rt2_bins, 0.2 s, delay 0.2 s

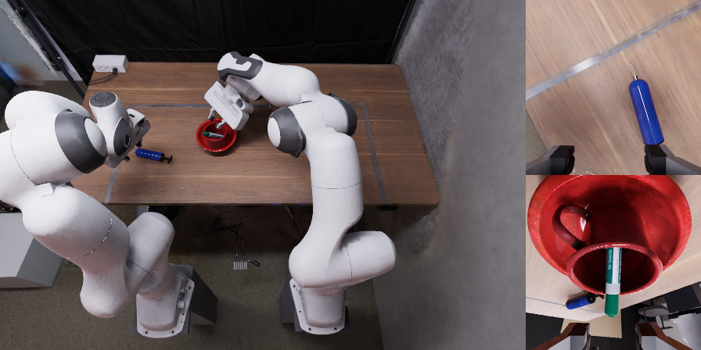R 572 106 137, -48 62 -62, -79 -61 0, 34. L 439 391 140, 3 5 -100, 87 -49 0, 53. Camera -179 -43 1112, 47 -2 -88, -2 -100 2

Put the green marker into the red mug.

0 130 126 138 128 128 128 146 128 128 128 128 128 128 79
